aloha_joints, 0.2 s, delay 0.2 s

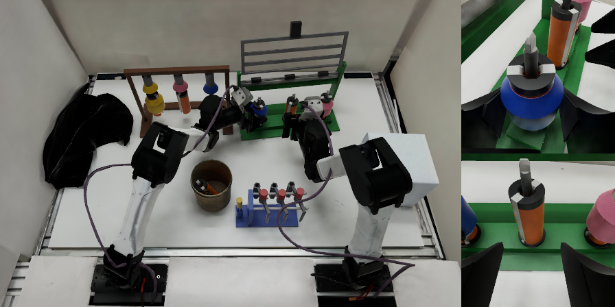R joints 17 110 43 58 10 2, 481 -185 94, 98 12 -16, 12 -99 -1, 68. L joints -27 142 90 50 37 1, 522 -68 82, 45 -89 -4, -89 -45 0, 59. Camera -178 14 954, 52 1 -85, 0 -100 -2
[-0.465, 2.484, 1.565, 0.871, 0.647, 0.022, 0.71, 0.304, 1.928, 0.752, 1.011, 0.169, 0.037, 0.81]

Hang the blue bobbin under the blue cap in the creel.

[-0.465, 2.446, 1.556, 0.880, 0.647, 0.018, 0.67, 0.304, 1.928, 0.752, 1.011, 0.169, 0.038, 0.81]
